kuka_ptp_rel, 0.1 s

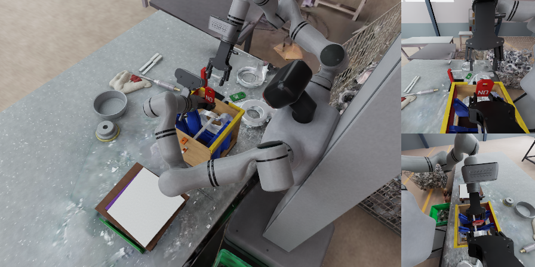R joints 79 72 -90 -76 -79 -107 161, 327 -32 380, 1 51 -86, 99 -12 -6, 57. L joints -50 -80 92 87 76 87 -136, 326 20 298, -3 -75 -66, -100 5 0, 41. Camera -27 595 1090, 31 -46 -83, -83 -56 0

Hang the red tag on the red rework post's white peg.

R: PTP_REL {A1 0.30, A2 0.10, A3 0.05, A4 0.03, A5 -0.01, A6 0.03, A7 -0.87}
R: GRIP(57.7)
L: GRIP(0.0)
